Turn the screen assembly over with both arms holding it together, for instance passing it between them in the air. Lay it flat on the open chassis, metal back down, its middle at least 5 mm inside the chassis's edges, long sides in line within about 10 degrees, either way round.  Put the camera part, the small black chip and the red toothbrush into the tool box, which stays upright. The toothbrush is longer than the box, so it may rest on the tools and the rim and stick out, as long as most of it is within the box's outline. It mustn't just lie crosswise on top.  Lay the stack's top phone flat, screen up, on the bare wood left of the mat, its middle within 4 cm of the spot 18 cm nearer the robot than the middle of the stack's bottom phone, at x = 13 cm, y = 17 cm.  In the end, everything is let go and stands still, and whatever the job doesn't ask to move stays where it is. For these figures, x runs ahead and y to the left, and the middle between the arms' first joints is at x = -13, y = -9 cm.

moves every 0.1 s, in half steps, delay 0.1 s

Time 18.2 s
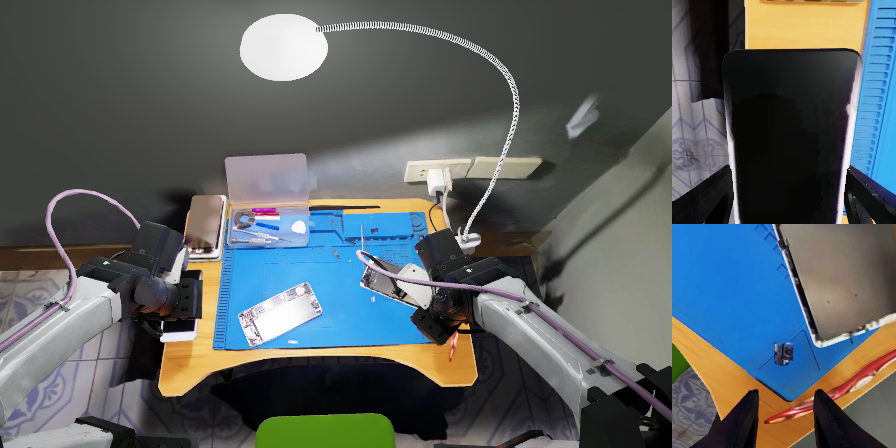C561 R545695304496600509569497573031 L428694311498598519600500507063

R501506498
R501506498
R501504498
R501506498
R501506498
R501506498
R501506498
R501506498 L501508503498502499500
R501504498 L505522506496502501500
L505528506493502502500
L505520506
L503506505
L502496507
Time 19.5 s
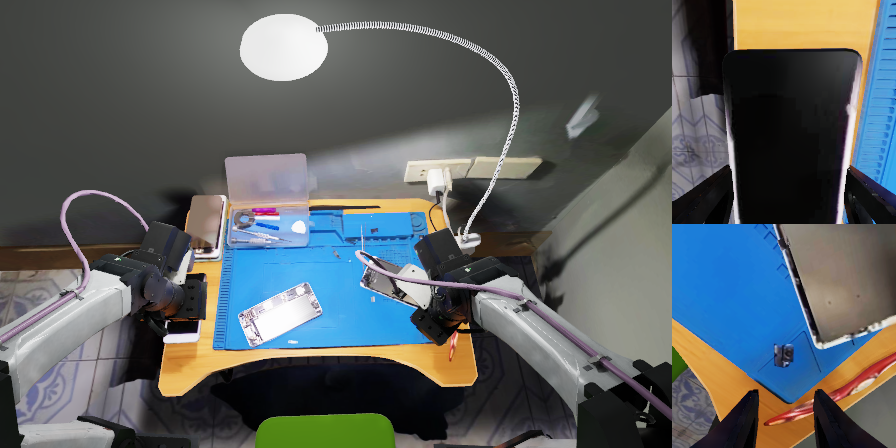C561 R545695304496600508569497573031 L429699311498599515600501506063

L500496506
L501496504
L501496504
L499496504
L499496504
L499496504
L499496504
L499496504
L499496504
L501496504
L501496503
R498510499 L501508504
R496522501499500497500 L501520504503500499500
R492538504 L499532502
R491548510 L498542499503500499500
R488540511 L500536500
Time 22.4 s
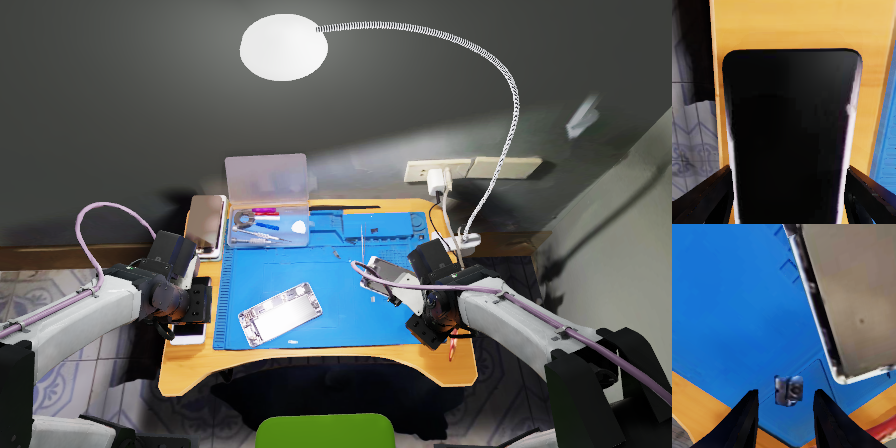C561 R544705304497600505568498573031 L429706312498599517600501505063

R493500510
R493502510
R493502510
R493500510
R493500510
R493500510
R493500510
R491496514508502502500
R490490518509502505500
R487486521513500506500
R486482525515500507500
R487486523513500506500
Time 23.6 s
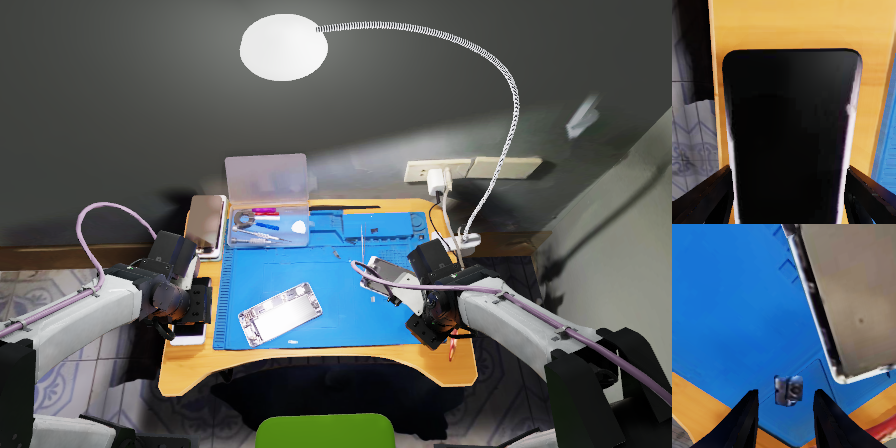C561 R544705305497600507569497573031 L429706312498599517600501505063

R491488514509500505500
R497496503502500501500
R499506496498500499500
R500508494496500499500
R500510492494500498500
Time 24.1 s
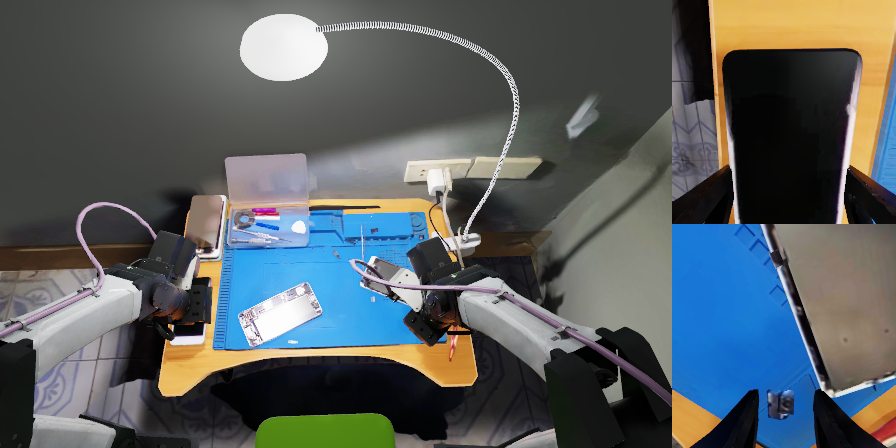C561 R543705306496599509569496572031 L429706312498599517600501505063

R500506494
R500502494496500499500
R500502494
R500502494
R500502494
R500502494
R500502494
R500502494
R500502494
R500502494
R500502494
R500502494
R501502496
R502502494
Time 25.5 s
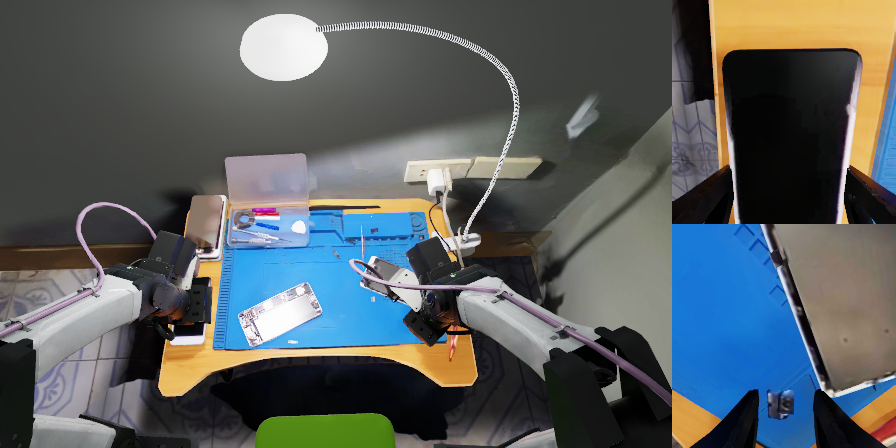C561 R543705306496600509569496572031 L429706312498599517600501505063

R501502496
R501502496
R501502496
R501502496498500499495
R501502496498500499495
R501502496500500500491
R503502497500502500491
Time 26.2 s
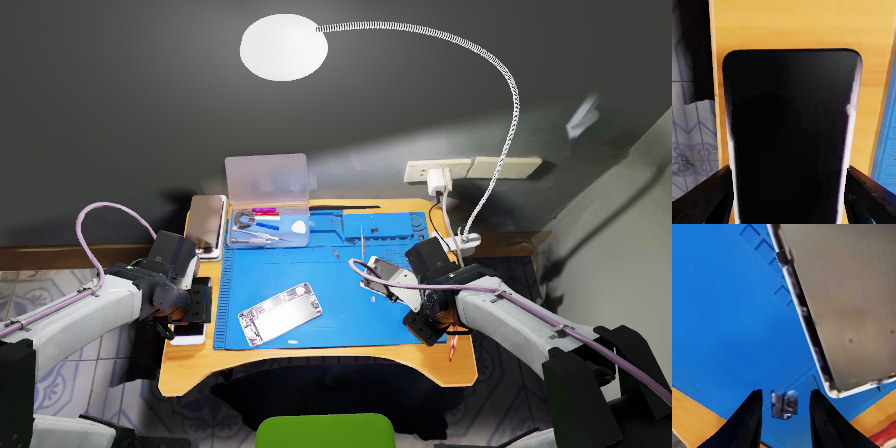C561 R543705306496600508569497573024 L429706312498599517600501505063

R504502499500502500491
R506502502501502498491
R508502502503502499492
R509502505503502497494
R509502505503502497495
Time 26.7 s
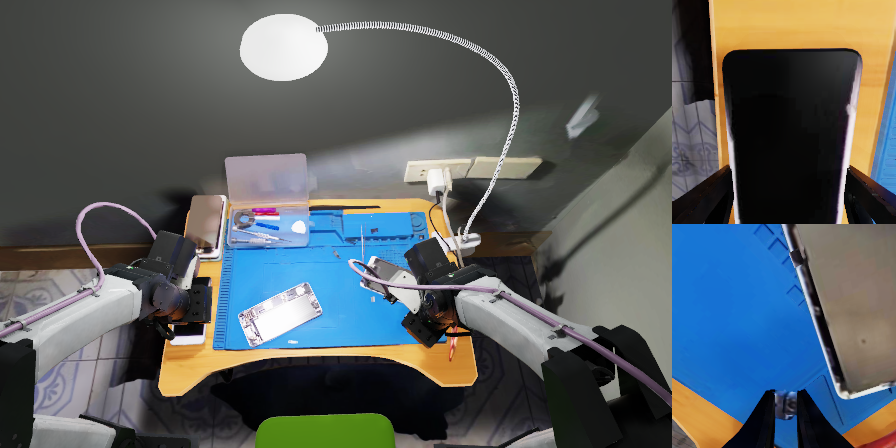C561 R542706305494600507569499573012 L429706312498599517600501505063

R509502505503502497495
R511502505503502497495
R511502505503502497506
R511502505
R509502505
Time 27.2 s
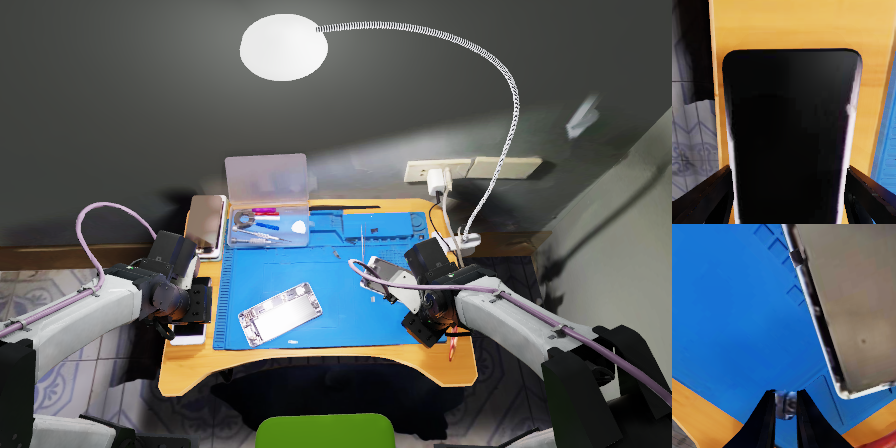C561 R542706305495600507569499573012 L429706312498599517600501505063

R509502505
R509502505
R509502505
R507502504
R507502504
R507502504
R509502505
R509502505
R509502505
R507502504
R507490504
R507478504
R504450508
R498420512
R472400535511500504500
R446392552518500510500
R414412568519500514500
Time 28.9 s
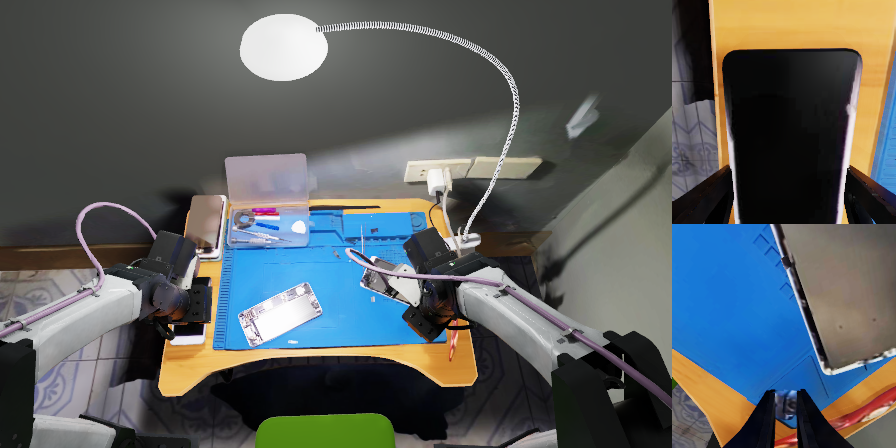C561 R540696308496600507569497573012 L429706312498599517600501505063

R395434576518500516500
R379456586516502517500
R374464591516504517500
R369460598519504520500
R366454603522504524500
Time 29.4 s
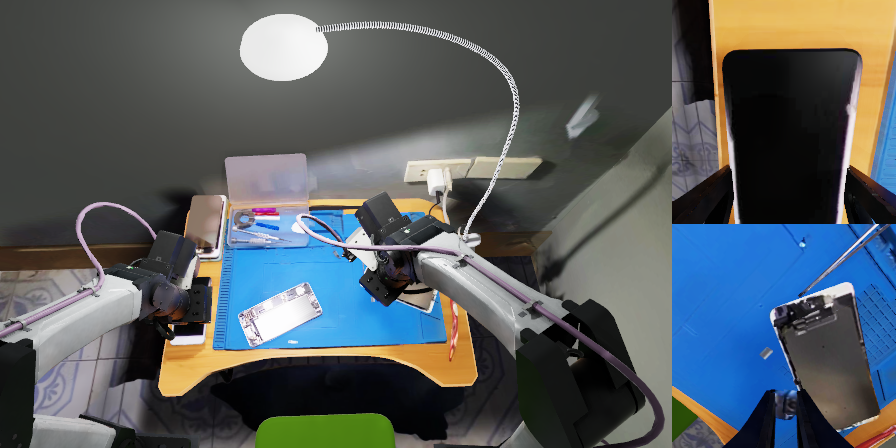C561 R517690324490598515568496574012 L429706312498599517600501505063

R364456602524504524500
R361460604524504524500
R361466604524504524500
R361470606524502524500
R374480597522502524500
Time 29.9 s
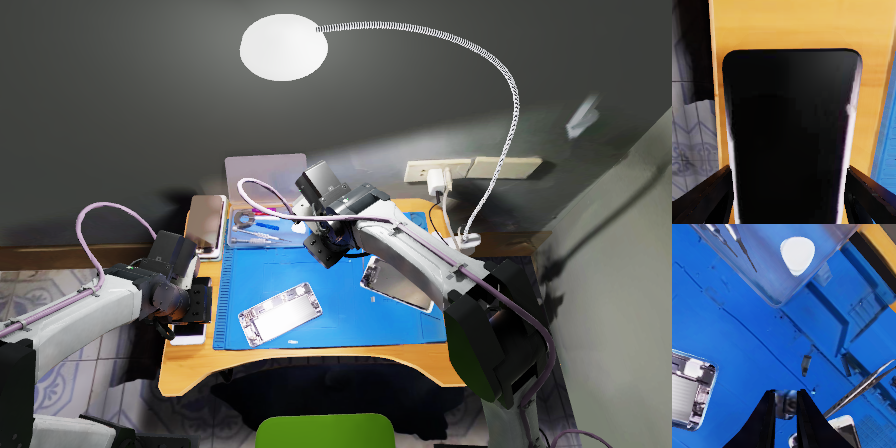C561 R491689343480595525568495573012 L429706312498599517600501505063

R387490589521502521500
R417512566516502517500
R438528552512502514500
R462534536511502512500
R469532532513502512500
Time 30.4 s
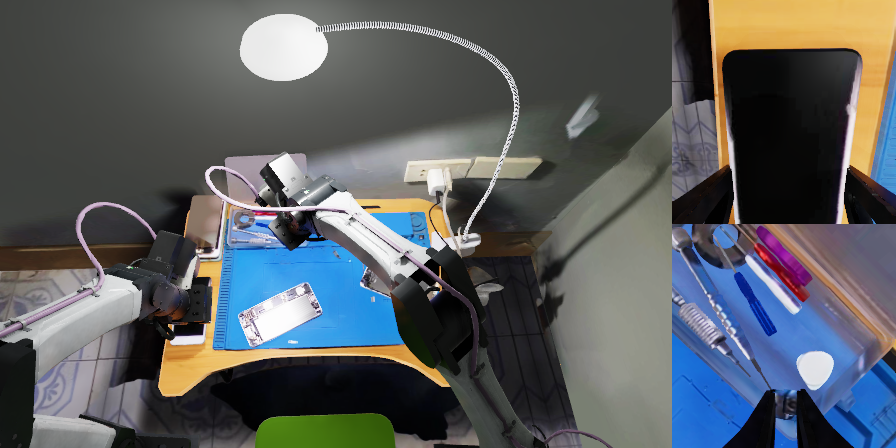C561 R477699352476593528569496572012 L429706312498599517600501505063

R472512531515500513500
R473506525513500512500
R476498524512500510500
R480496519510500509500
R482490517510500509500
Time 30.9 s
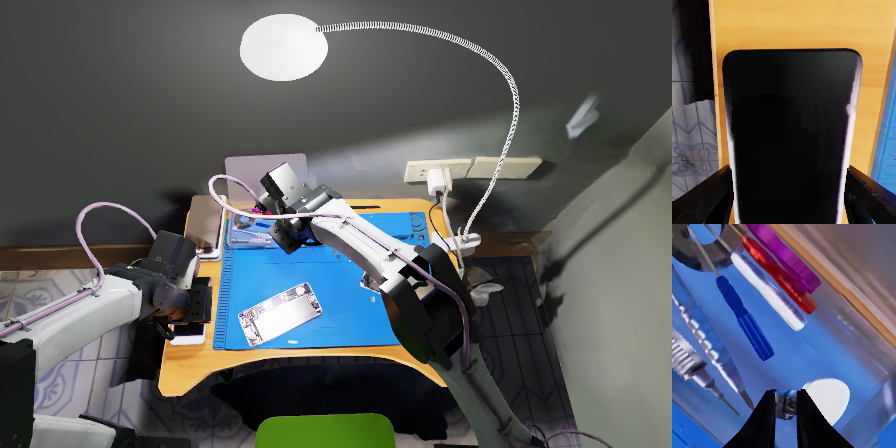C561 R475704354474591531569496572012 L429706312498599517600501505063

R483490514508500507500
R486490512508500507500
R486490510506500506500
R486490510506500506500
R488490511506500506500
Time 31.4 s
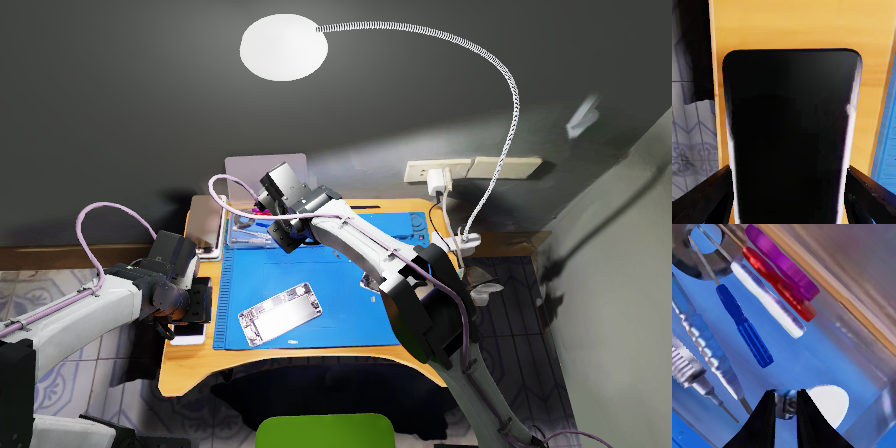C561 R475704355473591532570496572012 L429706312498599517600501505063

R488490511506500506500
R488490511506500506500
R489490509506500506500
R489490509506500506500
R489490507505500504500
R492492506
R492490506
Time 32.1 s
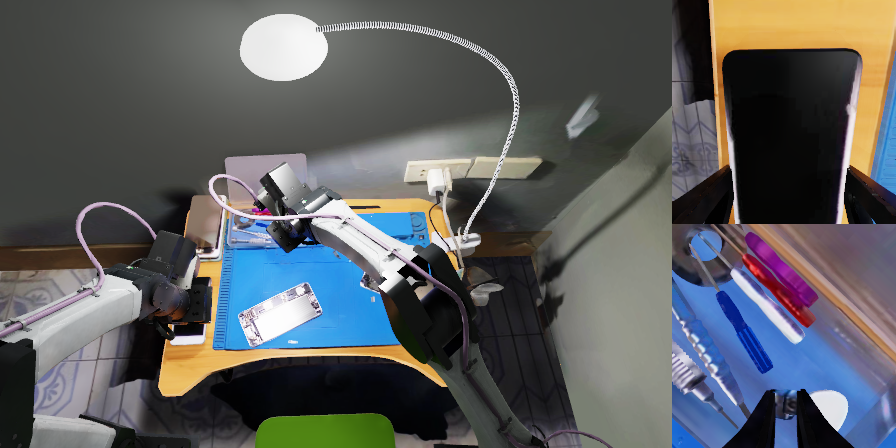C561 R474704356472590533570495572012 L429706312498599517600501505063

R492490506
R492490506
R492490506
R492490506
R492490506
R492490506
R492490506
R492490506
R492490506503498503514
R492490506503498503512
R494492505503500503507
R494490506
R496490507
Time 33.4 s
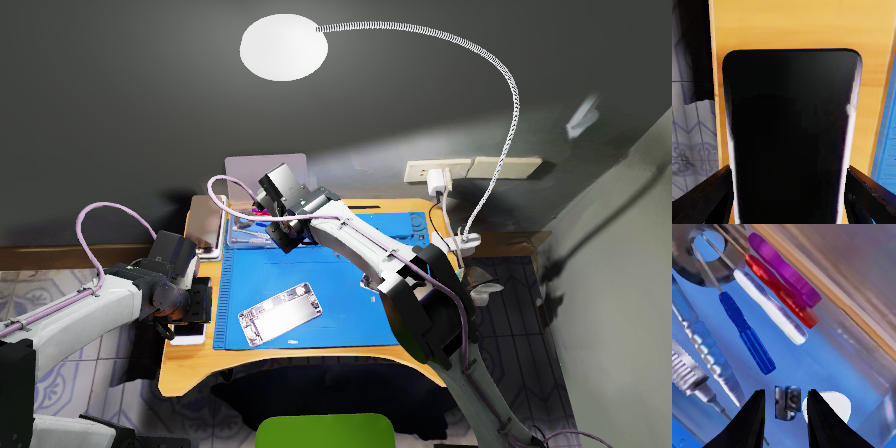C561 R474704355472590533570495572024 L429706312498599517600501505063

R496490505
R498478506
R499466504
R502432501
R505400497
R525382487500496500500
R545374476499494497500
R586396458492486491540
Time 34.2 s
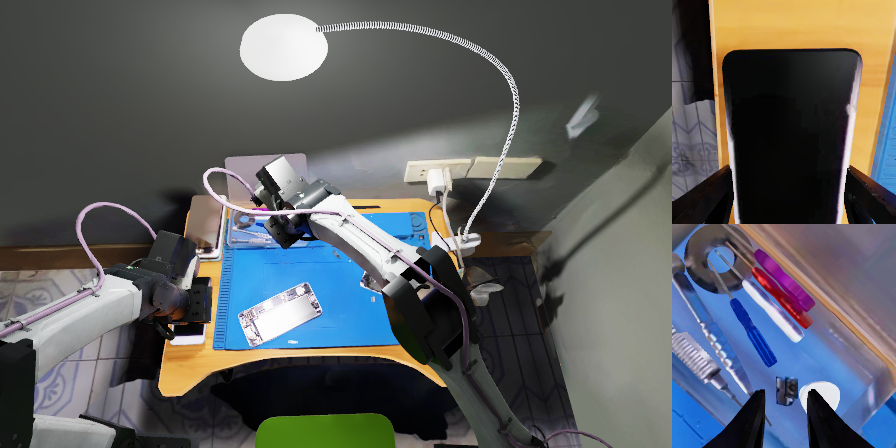C561 R475696354473591531569495572024 L429706312498599517600501505063

R614422443490480486540
R649464431483476480540
R660494428480474477526
R658504423478470476516
R652502421480468477500
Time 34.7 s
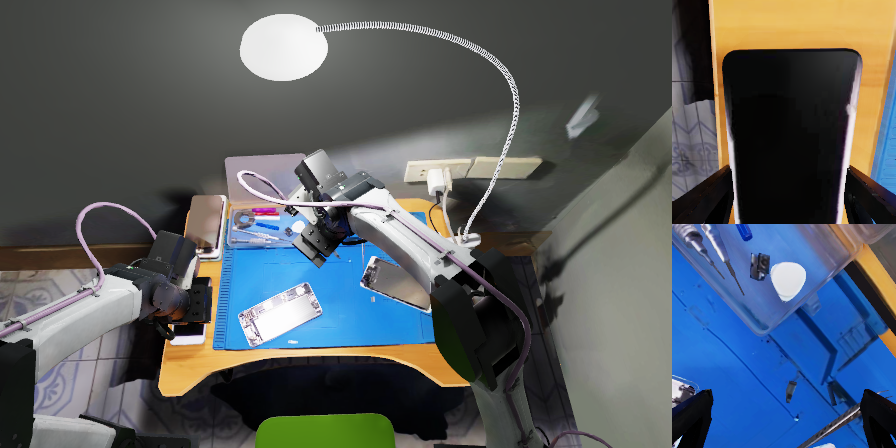C561 R501692342484597518561495579089 L429706312498599517600501505063

R648496420481466480500
R648496420481464480500
R638496425483466482500
R631498429483468482500
R602494441488474486500
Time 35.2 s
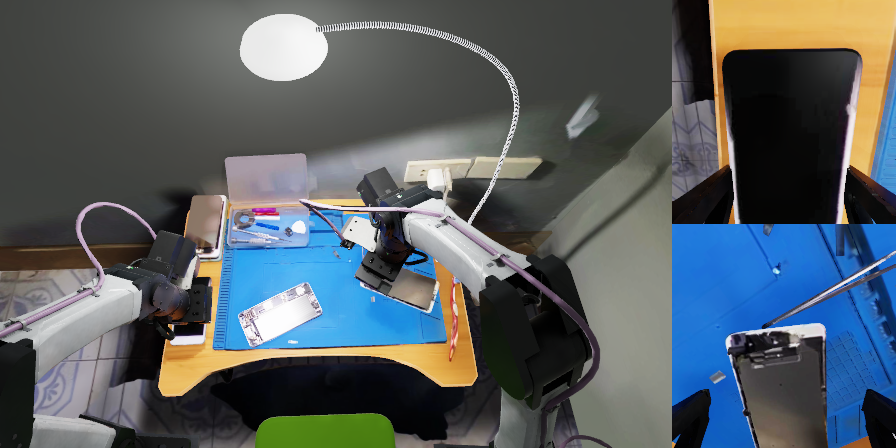C561 R528697329496600503547499588089 L429706312498599517600501505063

R577490455491478489500
R545482470495484494500
R525480479497488497500
R519478481498492499500
R516478482
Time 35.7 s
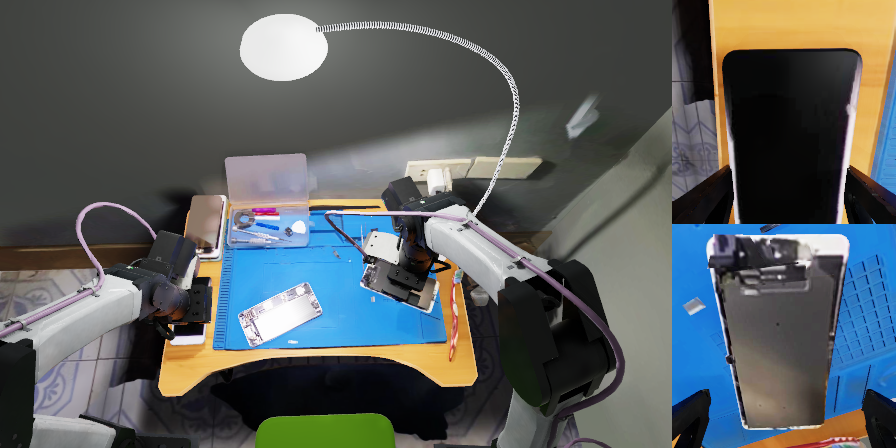C561 R536698326500600500539500592089 L429706312498599517600501505063

R516478482
R516478482
R516478482
R516478482
R515482484
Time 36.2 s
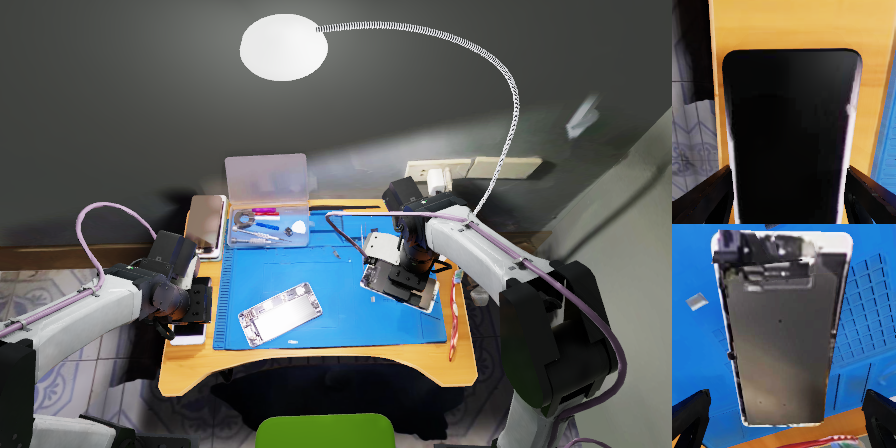C561 R536697325500600500538500592089 L429706312498599517600501505063

R510490488
R505500491
R502504492
R502504494
R502502494
R501502496
R501502496
R501502496
R501502496
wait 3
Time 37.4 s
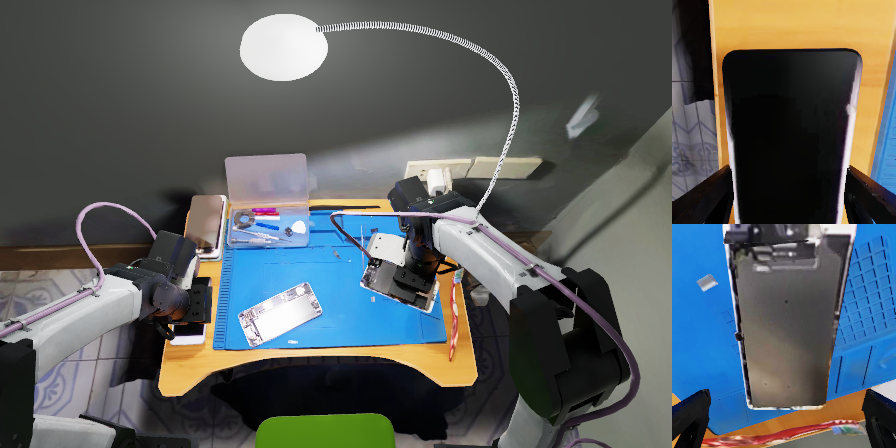C561 R538695324500600499538500593089 L429706312498599517600501505063

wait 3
R500512500
R503524499
R502542501500502500500
R501554504
R497550510
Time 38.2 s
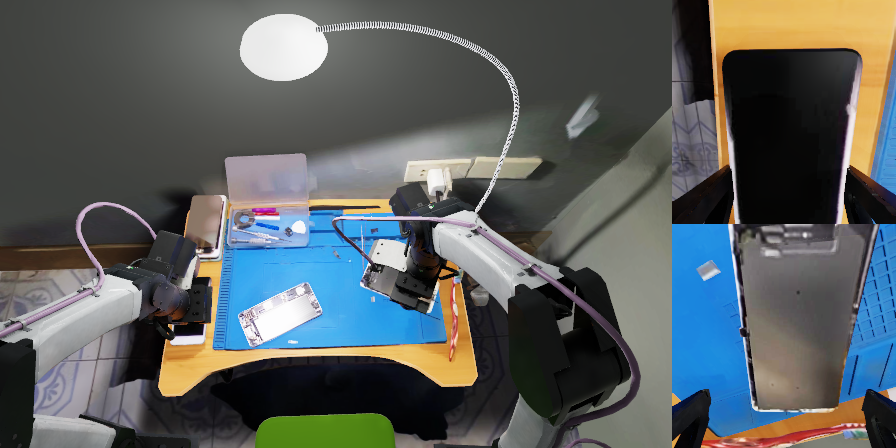C561 R539699322501600498538502592089 L429706312498599517600501505063

R496548511502504501500
R496542513
R497540510
R498534508
R498530506
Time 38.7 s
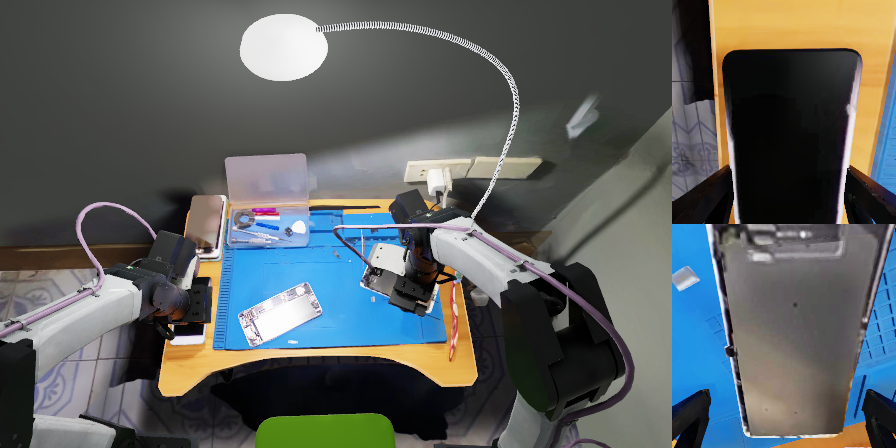C561 R539704322500600499538501592089 L429706312498599517600501505063

R498522506
R498518506
R499518504
R499518504
R499518504
R499518504
R499518504
R499514504
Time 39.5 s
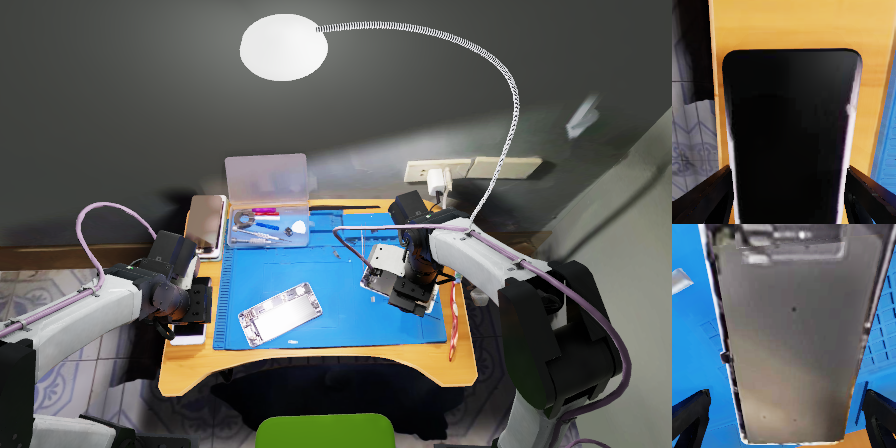C561 R539705322501600498538501592089 L429706312498599517600501505063

R498508506
R498502508
R498504506
R498502506
R498502506
R498502506
R498504506
R498504506
R498502506
R498502506
R498502506
R498502506502500501495 L500500500500500500517
R498502506502500501495 L500500500500500500517
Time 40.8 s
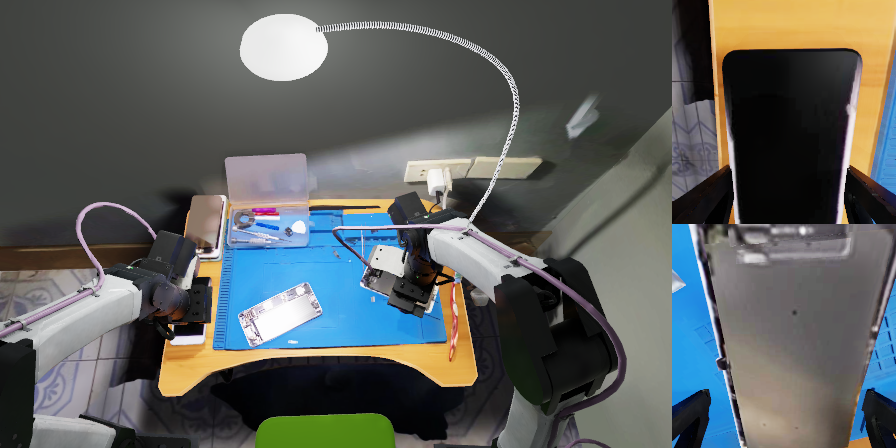C561 R539706323501600498539501592087 L429706312498599517600501505069

R499502504500498500491 L500500500500500500511
R497502501500498500491
R497502501500498500491
R497502501500498500491
R498502499498498499491
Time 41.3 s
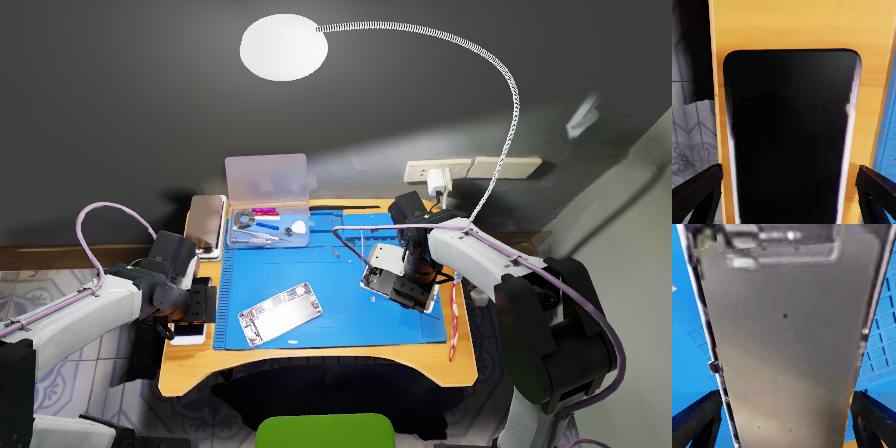C561 R539706323501600499540500592071 L429706312498599517600501505079

R499502497498498499491
R499502497498498499491
R498502499500498500495
R498502499498498499495
R498490499498498499495 L500488500
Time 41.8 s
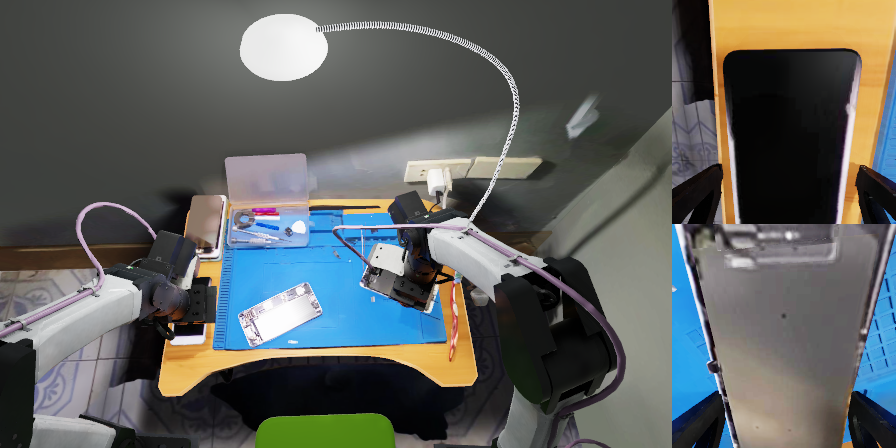C561 R539706323501600499540500592070 L429706312498599517600501505079

R499478497498498499506 L500476500
R496448499 L502444501501502498500
R496416499501498503500 L504418499503502497500
R485386500505496512500 L514404502509512490500
R475364494507494523500 L521406498513520485500
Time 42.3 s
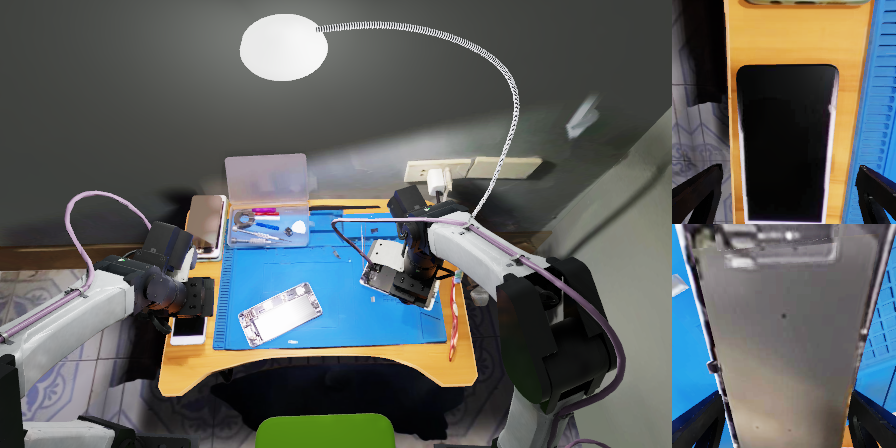C561 R538700324501600498540501592070 L430695315500598522600499505079

R455356488510492541500 L537424497518534476510
R440362484511488554500 L550436501524542470510
R427376479512484564500 L562444511530550463505
R416382480515480574500 L567446514535554461500
R407394482518478579500 L569448521540556458500
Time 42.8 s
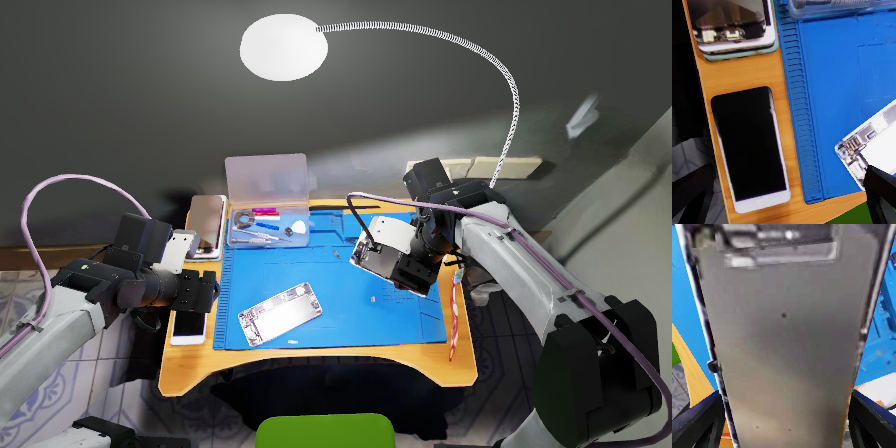C561 R530678323473596504536506593070 L439682316523591534596483480089

R404402487521478582500 L572446524545558455500
R402426486522478584500 L577440528548560454500
R401440488523478587500 L579434529550560453500
R402444493525480587500 L579428529553560451500
R400438498529480589500 L579426529553560451500
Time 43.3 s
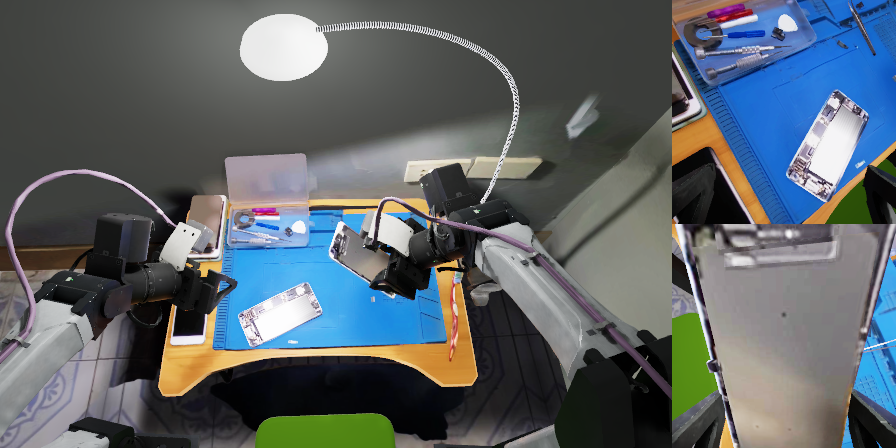C561 R515672320433574505524514596070 L451673320557572540578469446089

R402428505534482588500 L578426526553560451500
R406422505534482586500 L576428526553560451500
R419420504535482578500 L575424523555560450500
R427420500534482573500 L571418522557560451500
R441430501532482564500 L572416518557560451500
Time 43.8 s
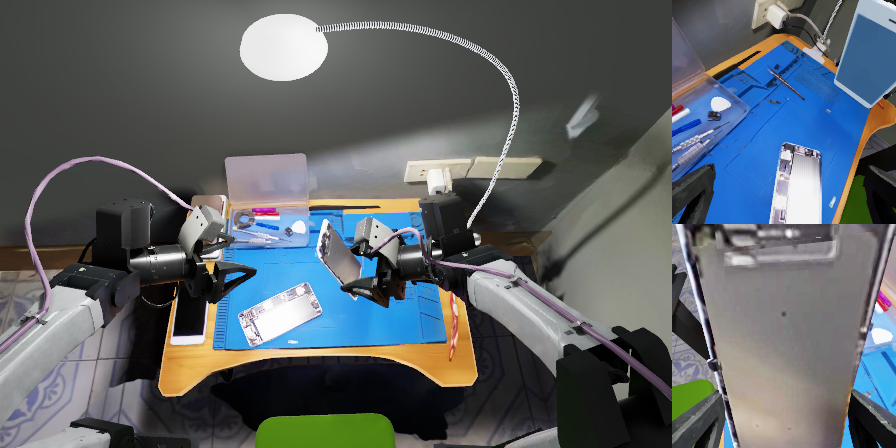C561 R503670320409539509515513598070 L464664325584544531547468418089

R453448498528482559500 L572414516559558451500
R464456495528484553500 L578424505559556451500
R471458491528484551500 L580436493556552454500
R478454489529486542500 L577454482550546459500
R483452486529486536500 L570468476545540464500
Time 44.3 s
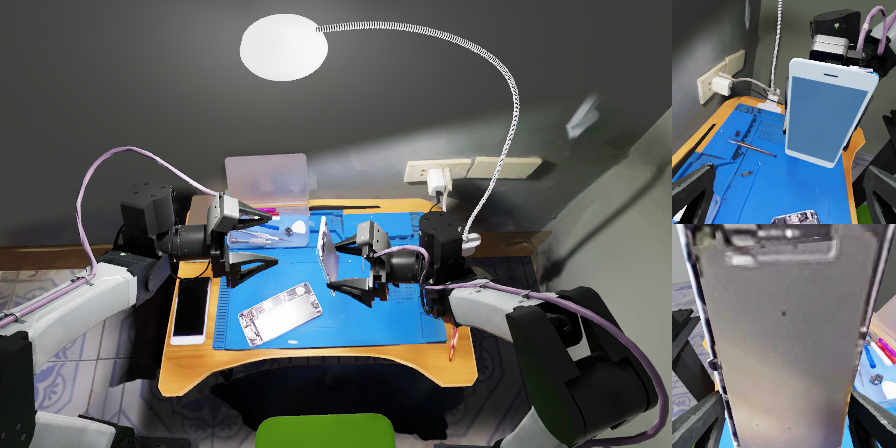C561 R498672322401513507509512599070 L478657328598514511513483402089

R488448484525488527500 L550478474535530473500
R491452482523490520500 L535480475529522480500
R493462483517492512500 L515478479521514486500
R493472483514494509500 L505484485516508490500
R492480485511496505500 L500492487510506495500
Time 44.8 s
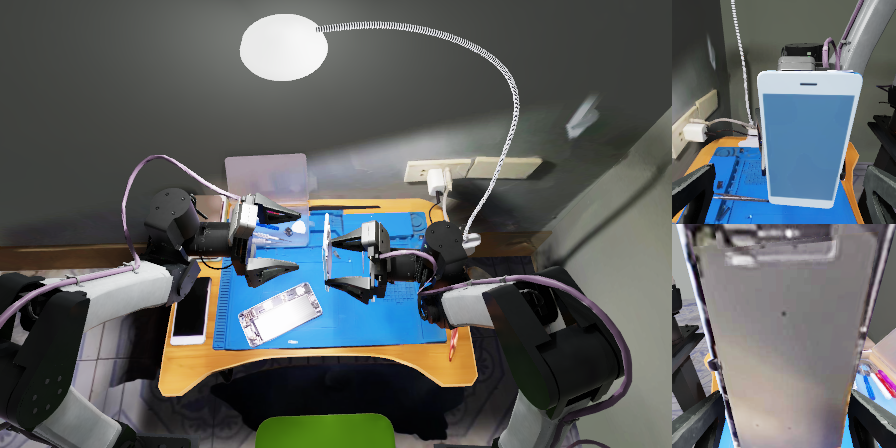C561 R497667322400503505505505600070 L486655326600502500500496400089

R494484486509496505500 L499498489506504495500
R494486486508496502500 L499504489503504497500
R494488486508496502500 L499506489
R494488486508496502500 L497508489
R494488486508496502500 L497508489
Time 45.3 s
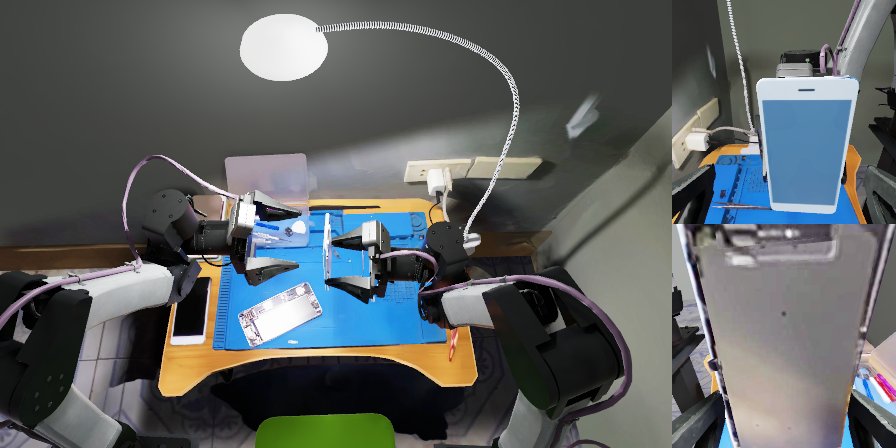C561 R497667322400502505505504600070 L486654326600500500500499400089

R494488486508496502500 L499508489
R492488485508496502500 L499508489
R494488486508496502500 L499510489
R497486491508498502500 L499508489
R497486495508498502500 L499510489
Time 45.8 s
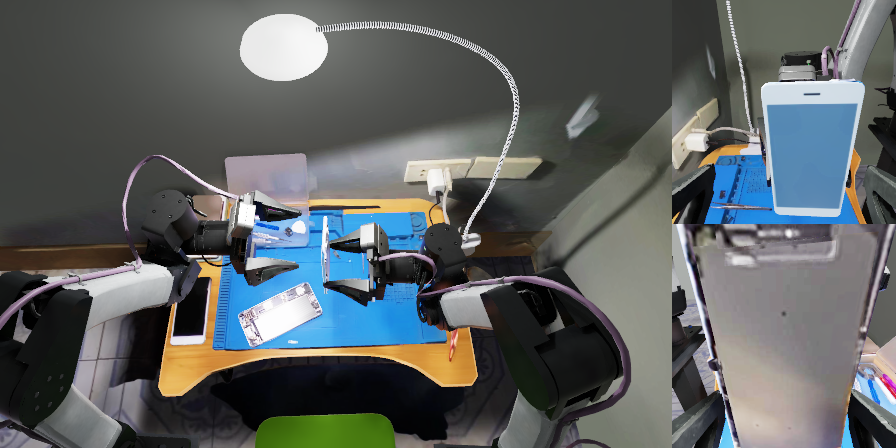C561 R496667321400502504504505600070 L486653326600500500500499400089

R499486496508498502500 L499510489
R499484496508498502500 L499510489
R499484496508500502500 L499510489
R499484497508500502500 L499510489
R499484497508500502500 L499508491
R499484497508500502500 L499504496
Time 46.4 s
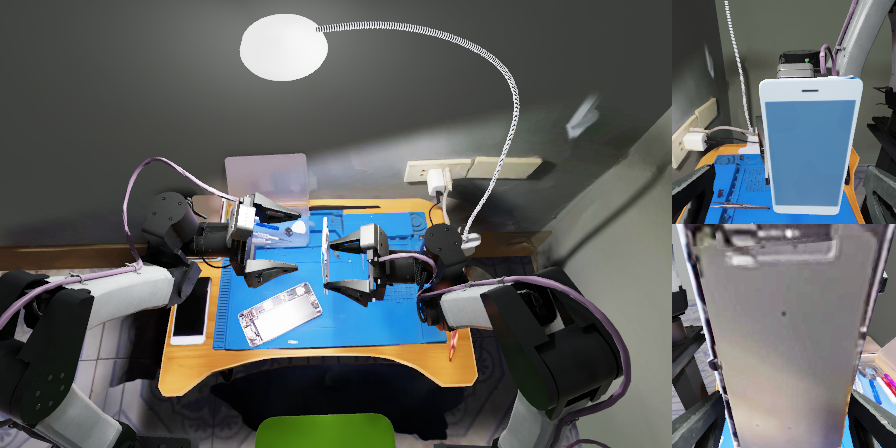C561 R496667320400502503503505600070 L486655325600500499499498400089

R499484497508500502500
R499484497508500502500
R499484497508500502500
R499486497508500502500 L513500498
R499488497506500502500 L525500495500496500500
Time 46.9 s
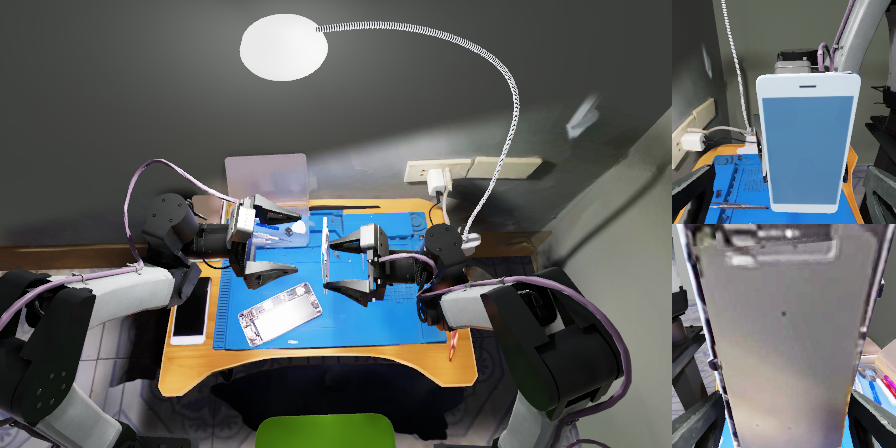C561 R496666320400502503503503600070 L486655325600500498498499400089

R500494500 L542500492500494500500
L549498496500490500500
L544498499500488500500
L539498502500488500500
L528498504500488500500
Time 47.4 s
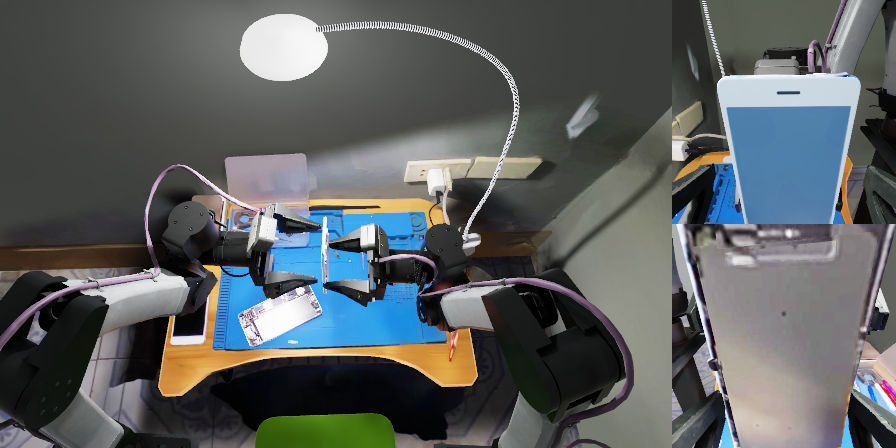C561 R496666320400501503503502600070 L495655320600500496496499400089

L524498505500490500500
L512498510500490500500
L505498512500490500500
L500498513500492500500
L501498511500492500500
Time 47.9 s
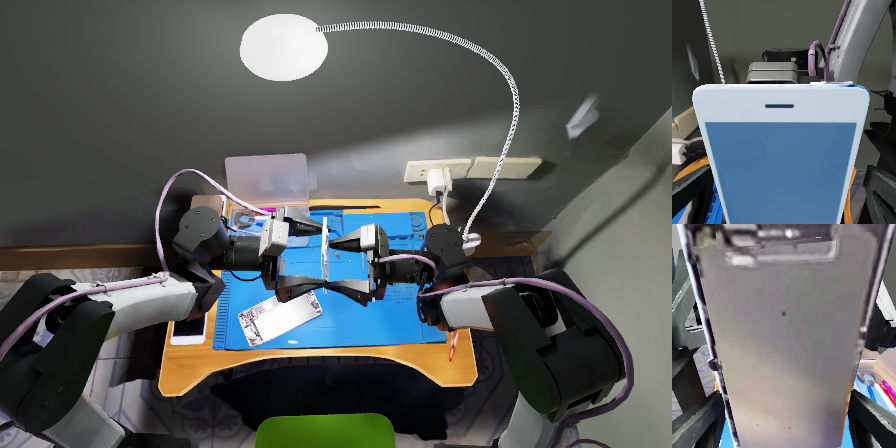C561 R496666320400501503503502600070 L498655320600500498498499400089

L499498510500494500500
L499498510
L500498508
L500498508
L500498508
L500498508
L500498508
L500498508
L500498506
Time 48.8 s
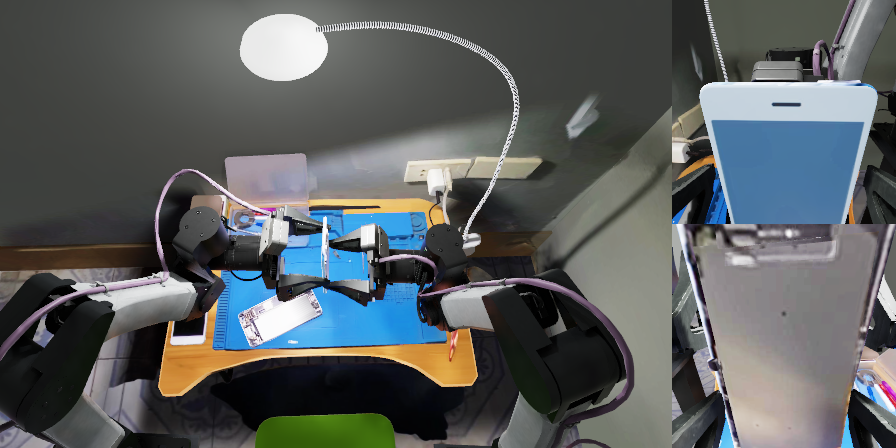C561 R496666320400501503503502600070 L498655320600500500500499400089

L499498504
hold
hold
L499498502500498500495
L499498502500500500495
L499498502500500500491
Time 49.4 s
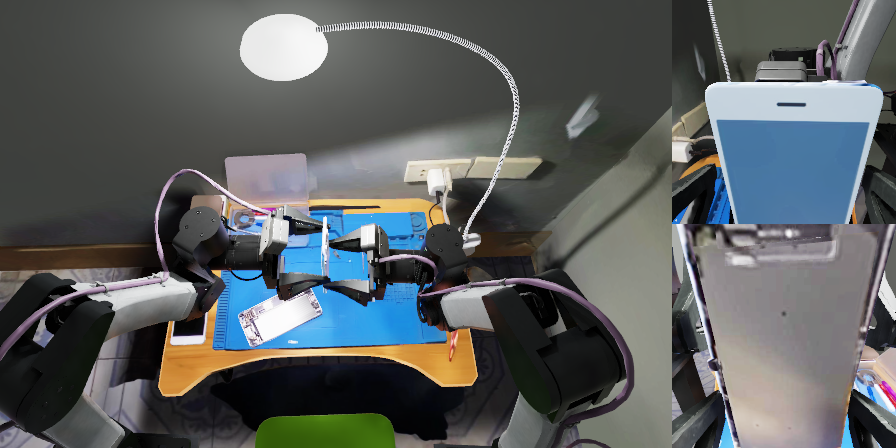C561 R496666320400501503503502600070 L498655321600500501501499400085

L500498500500500500491
L500498500500500500491
L500498500500500500491
L500498500500500500491
L499498502500500500491
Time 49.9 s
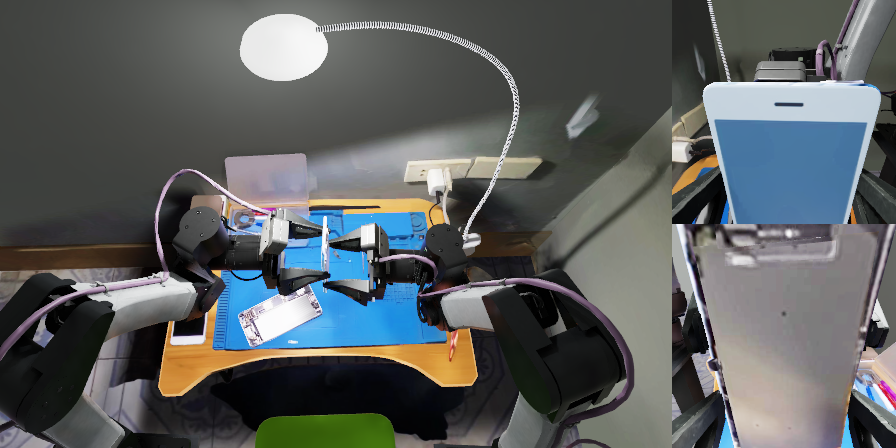C561 R496666320400501504504502600070 L498655321600500500500499400071

L499498502500500500495
L499498502500500500495
L499498502500500500495
L499498502500500500506
hold
